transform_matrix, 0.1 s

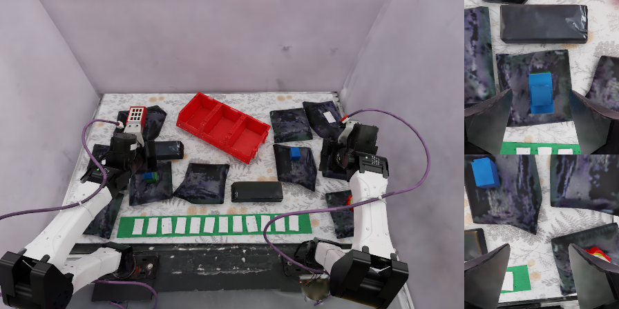R 272 -370 183, 62 -8 -78, -13 -99 0, 68. L 308 252 163, 75 3 -66, 4 -100 0, 68. Camera -126 -34 912, 52 -1 -85, -2 -100 0
right matrix: 0.774 -0.130 0.620 0.272 -0.102 -0.992 -0.081 -0.370 0.625 -0.001 -0.781 0.183; gripper: 0.068
left matrix: 0.663 0.037 0.748 0.308 0.027 -0.999 0.026 0.252 0.748 0.003 -0.663 0.163; gripper: 0.068

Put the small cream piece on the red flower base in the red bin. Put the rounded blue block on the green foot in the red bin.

right matrix: 0.844 -0.017 0.536 0.219 -0.015 -1.000 -0.008 -0.427 0.536 -0.001 -0.844 0.170
left matrix: 0.655 0.065 0.753 0.307 0.040 -0.998 0.052 0.256 0.754 -0.004 -0.656 0.165
